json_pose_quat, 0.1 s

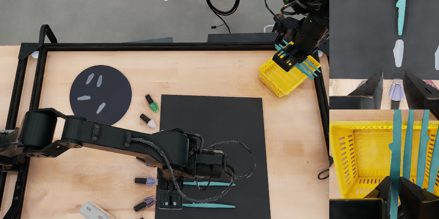R 267 -327 102, -3 -2 -100, 65 -76 0, 6. L -47 23 54, -1 2 -100, -100 3 1, 18. Camera -192 23 887, 37 2 -93, 1 -100 -2
{"right": {"position": [0.267, -0.327, 0.102], "rotation": [0.005, 0.938, 0.345, -0.020], "gripper": 0.006}, "left": {"position": [-0.047, 0.023, 0.054], "rotation": [0.003, -0.697, 0.717, 0.013], "gripper": 0.018}}

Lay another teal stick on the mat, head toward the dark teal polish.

{"right": {"position": [0.267, -0.327, 0.104], "rotation": [0.004, 0.938, 0.345, -0.019], "gripper": 0.002}, "left": {"position": [-0.045, 0.025, 0.054], "rotation": [0.004, -0.695, 0.719, 0.013]}}
